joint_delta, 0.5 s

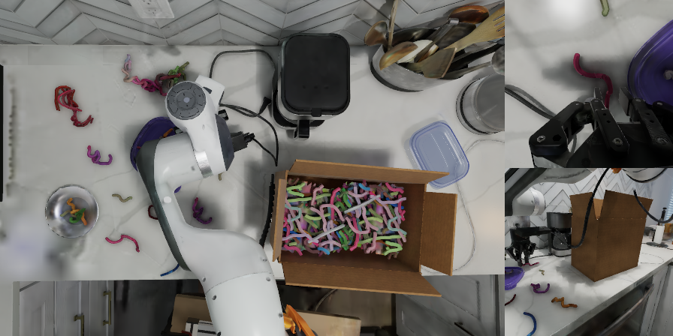R joints 14 35 10 -83 -6 119 -3, 662 277 18, 1 0 -100, -48 88 0, 30. Camera 542 154 967, 3 -2 -100, 15 -99 3

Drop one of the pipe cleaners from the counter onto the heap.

R496488502478501510496501
